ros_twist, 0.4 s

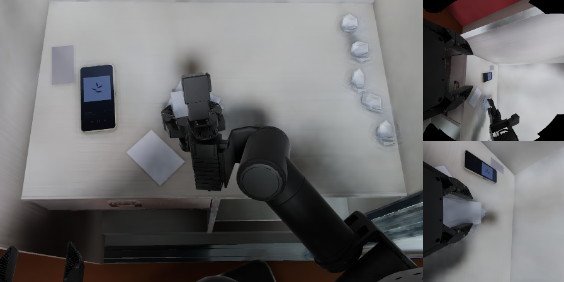R 483 -151 53, 70 -7 -71, -16 -99 -6, 74. L 292 180 140, 92 -26 -31, -27 -96 0, 92. Camera 145 -48 846, 30 -14 -94, -35 -94 3

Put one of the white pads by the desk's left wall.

right_twist: {linear: {x: 0.003, y: 0.236, z: 0.019}, angular: {x: 0.20, y: 0.23, z: 0.87}}
right_gripper: {position: 0.062}
left_twist: {linear: {x: 0.000, y: 0.000, z: 0.000}, angular: {x: 0.00, y: 0.00, z: 0.00}}
left_gripper: {position: 0.092}
